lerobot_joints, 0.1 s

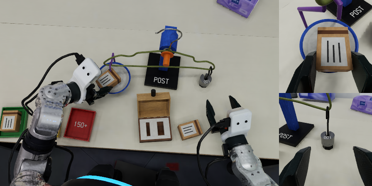R joints -30 -68 69 0 67 -31 -10, 348 -158 74, 88 43 -21, 44 -90 0, 58. L joints -17 30 4 -28 8 68 -54, 315 157 80, 64 -45 -62, -57 -82 1, 42. Camera 82 -9 712, 34 10 -94, 27 -96 0
{"right_j1.pos": -29.5, "right_j2.pos": -67.9, "right_j3.pos": 69.3, "right_j4.pos": 0.3, "right_j5.pos": 66.7, "right_j6.pos": -30.8, "right_j7.pos": -10.4, "right_grip.pos": 70, "left_j1.pos": -17.2, "left_j2.pos": 30.0, "left_j3.pos": 4.1, "left_j4.pos": -28.3, "left_j5.pos": 7.7, "left_j6.pos": 67.6, "left_j7.pos": -54.0, "left_grip.pos": 51}

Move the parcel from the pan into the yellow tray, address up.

{"right_j1.pos": -29.5, "right_j2.pos": -67.9, "right_j3.pos": 69.2, "right_j4.pos": 0.3, "right_j5.pos": 66.7, "right_j6.pos": -30.8, "right_j7.pos": -10.4, "right_grip.pos": 71, "left_j1.pos": -10.8, "left_j2.pos": 31.3, "left_j3.pos": 8.6, "left_j4.pos": -35.8, "left_j5.pos": 6.6, "left_j6.pos": 67.8, "left_j7.pos": -56.3, "left_grip.pos": 46}
